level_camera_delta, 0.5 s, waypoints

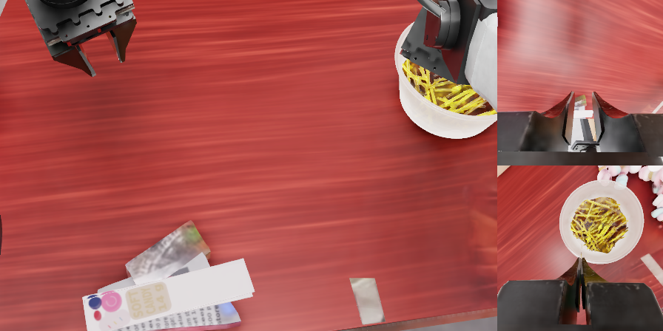R 233 555 499, 27 68 68, 89 10 -45, 0. L -108 534 461, 3 94 33, 88 -18 43, 26. Camera 690, 5 84 54, 100 -6 0

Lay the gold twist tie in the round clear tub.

R557526528485531501500 L500501500500500500499
